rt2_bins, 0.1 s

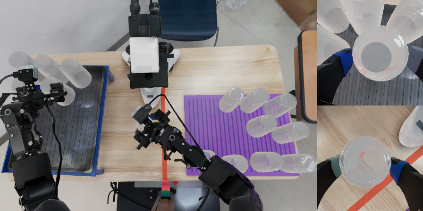R 293 74 123, 39 47 -79, 76 -65 -1, 60. L 409 391 225, 69 7 -72, 10 -100 0, 66. Camera 141 -13 868, 29 4 -96, 0 -100 -5

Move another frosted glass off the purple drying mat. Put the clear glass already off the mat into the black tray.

0 128 128 128 128 128 128 50 128 128 128 128 127 128 43
